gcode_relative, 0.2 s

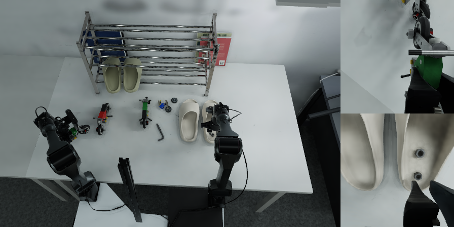R 311 -290 62, 0 0 -100, 2 -100 0, 27. L 230 421 124, 18 -13 -98, -75 -66 -5, 23. Camera -349 -123 1351, 51 4 -86, 6 -100 -1

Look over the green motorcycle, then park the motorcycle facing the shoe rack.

T1 G91 G1 X0.0 Y0.0 Z0.0 A0.0 B0.0 C0.0 S26.9
T2 G91 G1 X5.0 Y-25.6 Z14.9 A-0.4 B-0.9 C5.4 S0.0
